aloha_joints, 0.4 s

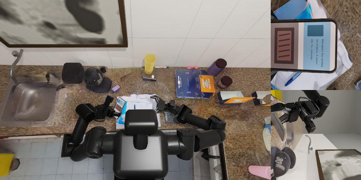R joints -30 -64 82 -108 -51 -44 28, 299 -64 205, 16 97 17, 99 -17 -1, 102. L joints 17 40 14 -145 70 89 -3, 261 175 106, 24 -57 -79, -61 -72 34, 78. Camera -26 14 1255, 38 2 -92, 1 -100 -1
[0.291, 0.696, 0.249, -2.532, 1.225, 1.560, -0.044, 0.74, -0.525, -1.116, 1.437, -1.878, -0.885, -0.762, 0.490, 0.96]

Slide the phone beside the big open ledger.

[0.317, 0.972, 0.128, -2.311, 2.004, 1.306, 0.830, 0.35, -0.525, -1.116, 1.437, -1.878, -0.885, -0.762, 0.490, 0.96]
